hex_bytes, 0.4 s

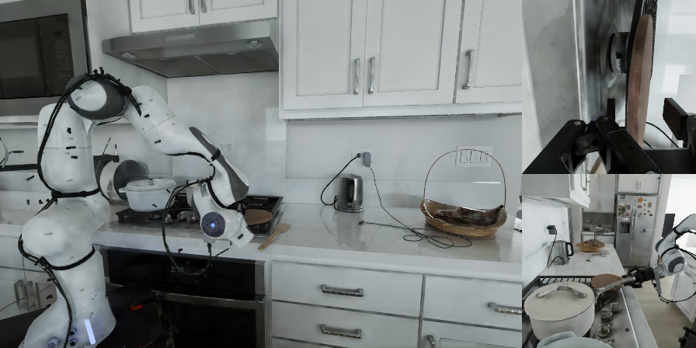R -71 336 992, 18 29 94, 7 -96 29, 47. Camera 398, 0 14 99, 100 1 0

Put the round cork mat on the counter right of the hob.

7FF8138887D580780D777
